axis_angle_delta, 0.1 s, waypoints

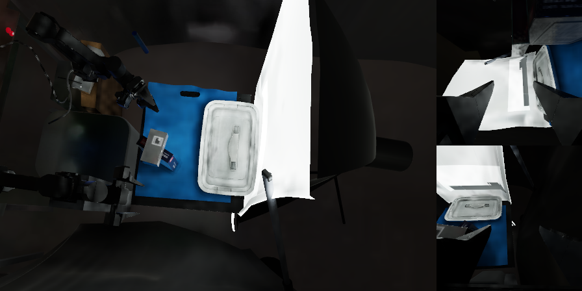R 346 -259 278, 77 -3 -64, -3 -100 0, 86. L 337 77 207, 79 -61 3, 2 -3 -100, 68. Camera 609 -286 1408, -2 20 -98, 99 11 0

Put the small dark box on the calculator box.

done
